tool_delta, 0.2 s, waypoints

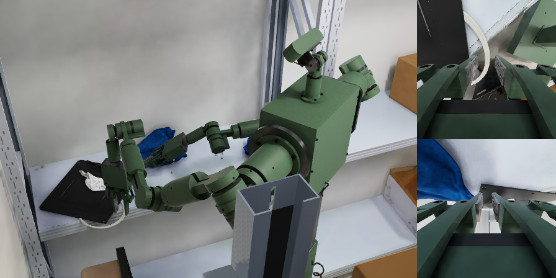R -268 1239 1623, -82 57 4, -5 0 -100, 18. L -322 1252 1368, 0 100 0, 96 0 -29, 34. Camera 1290, 0 56 83, 100 0 0

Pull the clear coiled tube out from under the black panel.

R500500500500500500502 L500501519500500500502
